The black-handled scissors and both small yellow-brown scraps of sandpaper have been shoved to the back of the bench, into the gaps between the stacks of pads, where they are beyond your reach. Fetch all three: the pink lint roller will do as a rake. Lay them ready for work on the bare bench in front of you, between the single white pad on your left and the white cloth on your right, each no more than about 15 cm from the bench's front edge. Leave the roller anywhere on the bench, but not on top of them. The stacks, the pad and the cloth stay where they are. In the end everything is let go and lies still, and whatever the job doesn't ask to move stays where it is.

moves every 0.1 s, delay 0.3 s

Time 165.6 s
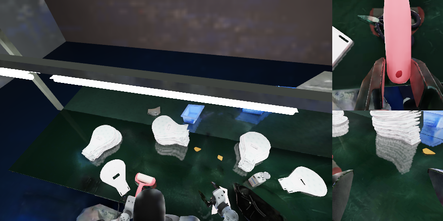C549 R543730307451525583587506550082e540731233 L442763298521565573595503469026e399705254

L506512560495497500490
L509513561496495501490
L524514553497491501490
L533514546499487502490
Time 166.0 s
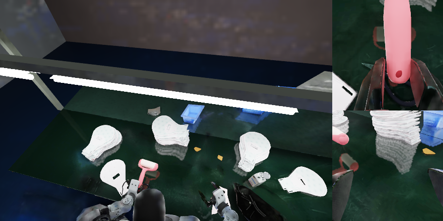C549 R543730307451525583587506550082e540731233 L447758320525562575595500468026e401711264

L547514528499483501490
L551513516499480502490
L552511507500480502490
L549509505501480503490
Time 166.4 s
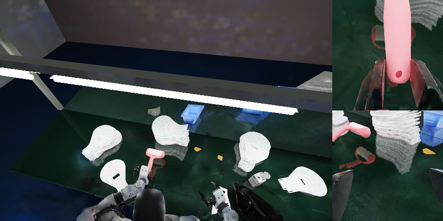C549 R543730307451525583587506550082e540731233 L459760338522561576596499473026e411723279

L540513503501482503490
L535515502501484502490
L524519502501487503490
L518521502501489502490
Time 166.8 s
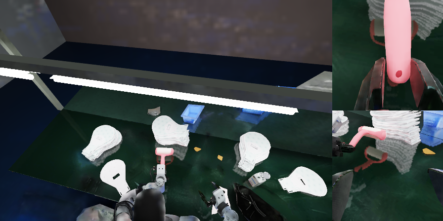C549 R543730307451525583587506550082e540731233 L481763342506561579600499493026e435733289

L507520502501493502490
L504518500501496501490
L500512499
L503508496
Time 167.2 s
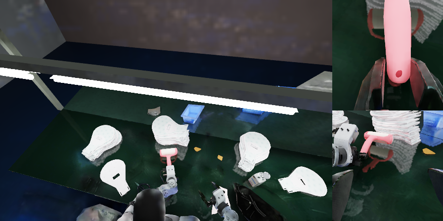C549 R543730307451525583587506550082e540731233 L494768342492560580600500510026e455734287

L502504496
L504504495
L504503496
L504503496
